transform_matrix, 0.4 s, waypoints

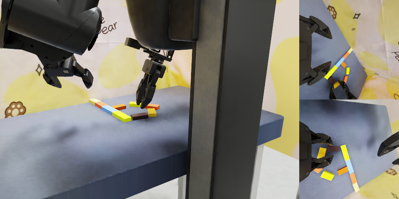R 187 8 51, 7 36 -93, 98 -20 0, 41. L 281 214 118, 57 -42 -71, -60 -80 0, 92. Camera -566 442 332, 81 -51 -29, -53 -85 0
right matrix: 0.189 0.979 0.071 0.187 0.909 -0.202 0.364 0.008 0.371 -0.004 -0.929 0.051; gripper: 0.041
left matrix: 0.567 -0.598 0.566 0.281 -0.422 -0.801 -0.424 0.214 0.707 0.001 -0.707 0.118; gripper: 0.092

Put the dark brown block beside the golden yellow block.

right matrix: 0.325 0.937 0.129 0.202 0.868 -0.350 0.352 -0.031 0.375 -0.003 -0.927 0.086; gripper: 0.087
left matrix: 0.566 -0.598 0.567 0.281 -0.423 -0.801 -0.423 0.214 0.708 0.000 -0.707 0.118
